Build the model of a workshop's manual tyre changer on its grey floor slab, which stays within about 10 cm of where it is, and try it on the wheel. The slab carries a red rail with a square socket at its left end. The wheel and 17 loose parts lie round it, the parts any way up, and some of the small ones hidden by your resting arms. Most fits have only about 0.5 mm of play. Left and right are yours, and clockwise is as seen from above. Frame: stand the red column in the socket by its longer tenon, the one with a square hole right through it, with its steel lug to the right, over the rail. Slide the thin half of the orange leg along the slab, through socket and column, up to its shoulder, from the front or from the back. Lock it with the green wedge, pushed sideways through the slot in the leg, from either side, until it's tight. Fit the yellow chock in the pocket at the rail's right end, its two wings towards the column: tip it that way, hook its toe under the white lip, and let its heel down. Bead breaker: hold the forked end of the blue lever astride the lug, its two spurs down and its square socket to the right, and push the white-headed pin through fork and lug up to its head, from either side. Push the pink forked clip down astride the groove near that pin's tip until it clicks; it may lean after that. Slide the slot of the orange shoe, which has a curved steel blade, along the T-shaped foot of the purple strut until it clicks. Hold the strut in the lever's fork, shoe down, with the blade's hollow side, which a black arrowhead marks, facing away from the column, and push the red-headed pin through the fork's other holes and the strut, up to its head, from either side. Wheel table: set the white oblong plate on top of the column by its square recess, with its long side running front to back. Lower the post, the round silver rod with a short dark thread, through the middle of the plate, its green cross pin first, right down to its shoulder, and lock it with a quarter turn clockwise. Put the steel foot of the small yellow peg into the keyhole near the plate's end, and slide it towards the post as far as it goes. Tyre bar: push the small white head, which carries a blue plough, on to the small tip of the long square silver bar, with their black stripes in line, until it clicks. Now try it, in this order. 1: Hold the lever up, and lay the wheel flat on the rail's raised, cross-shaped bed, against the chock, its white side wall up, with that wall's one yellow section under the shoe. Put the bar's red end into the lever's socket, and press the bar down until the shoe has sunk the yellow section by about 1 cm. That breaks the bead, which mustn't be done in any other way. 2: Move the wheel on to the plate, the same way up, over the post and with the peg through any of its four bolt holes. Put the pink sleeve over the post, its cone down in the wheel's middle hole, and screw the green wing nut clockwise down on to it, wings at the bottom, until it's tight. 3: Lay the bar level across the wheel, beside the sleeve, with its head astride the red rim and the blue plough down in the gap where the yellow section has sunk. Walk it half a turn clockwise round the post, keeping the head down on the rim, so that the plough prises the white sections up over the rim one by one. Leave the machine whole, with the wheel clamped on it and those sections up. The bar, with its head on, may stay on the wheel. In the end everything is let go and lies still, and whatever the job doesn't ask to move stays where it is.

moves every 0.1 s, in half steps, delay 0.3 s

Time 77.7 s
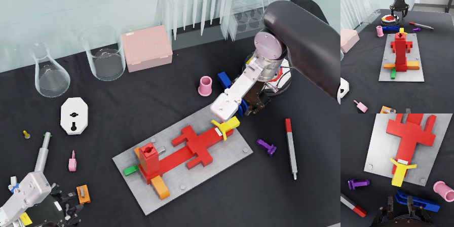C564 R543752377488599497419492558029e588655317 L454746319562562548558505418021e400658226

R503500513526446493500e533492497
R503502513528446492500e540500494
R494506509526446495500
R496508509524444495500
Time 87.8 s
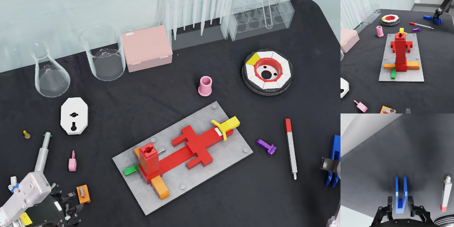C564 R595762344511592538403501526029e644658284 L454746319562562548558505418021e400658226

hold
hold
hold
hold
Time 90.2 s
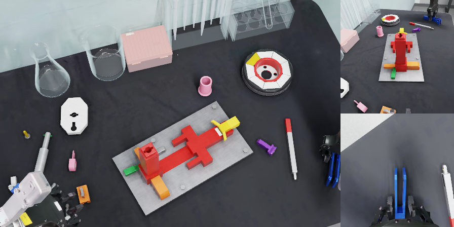C564 R596767349498599489403501526029e631659299 L454746319562562548558505418021e400658226

R502502500500500498483
R502502500500500498483
R502502498500500500483
R502492498
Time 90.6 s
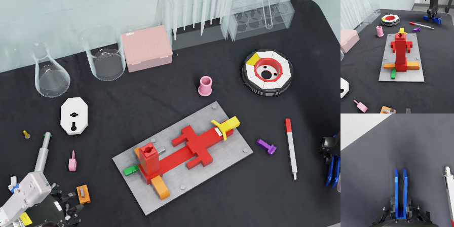C564 R596769349498599489403501526018e631659299 L454746319562562548558505418021e400658226

R502482500
R500450502
R498422502
R497446505
R496480507
hold
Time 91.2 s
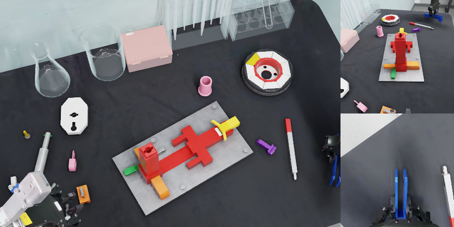C564 R597760348499599488403502526018e632657298 L454746319562562548558505418021e400658226

hold
R483480502502496502490 L498500500493488503507
R464462505505492507490 L498502498485478505507
R430446511513478525490 L497500493476464507505
R411440513518464541490 L494500490472454508500
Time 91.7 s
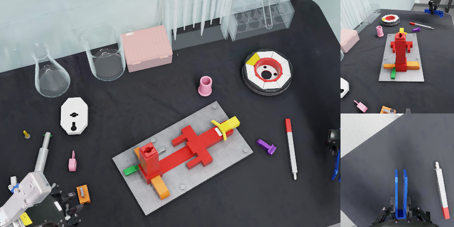C564 R595756349498599489403501525018e634655296 L453747319560564548561503421023e400657225

R407440515521460543490 L495500485472454508500
R407442515521462543490 L495502485471454510500
R406446510519462543490 L495504485469452510500
R410450509517460543490 L497504485469454510500
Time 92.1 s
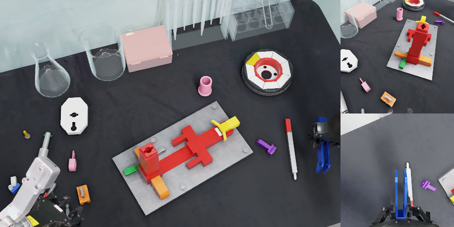C564 R578745352476597498403476501018e636654294 L451749317539578549583493444028e400656223

R414454508517460543490 L495508485471456510500
R420458509519462543490 L495512485471456510500
R427464507519462543490 L496522483469454510500
R433466506517462543490 L495528487469454512500e516520567
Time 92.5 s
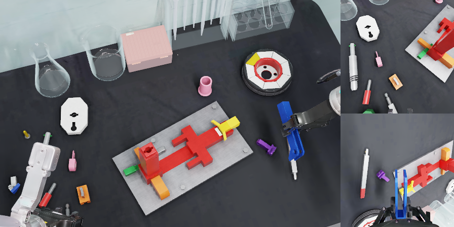C564 R559734354446584499420449468018e637657293 L448751313516590540598491481028e401656228

R454478504515468534490 L497540497478470507500e515528552
R474490505511476525490 L502550502489486502500
R491500502506488511490 L497534497496492501500
R500506502 L498512498
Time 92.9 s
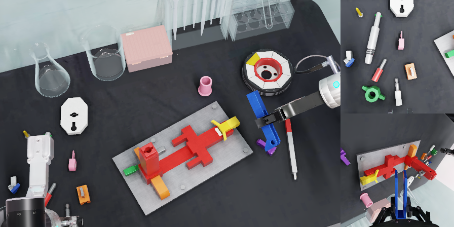C564 R546726355426567492448436444018e635661295 L447755310501597524599497511028e403658237

hold
hold
hold
hold
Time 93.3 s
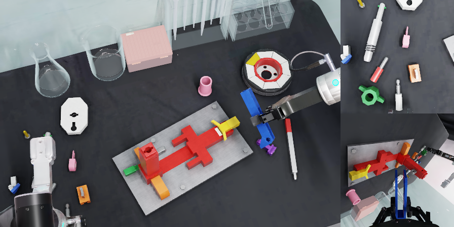C564 R544726356422562489457435438018e633662297 L446760310499598521599498516028e404661242

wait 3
L499518504496500501500
L498538510494498501500
L501536506
L500524502
L500518502
L501516504
L502510502500502500473e500516498
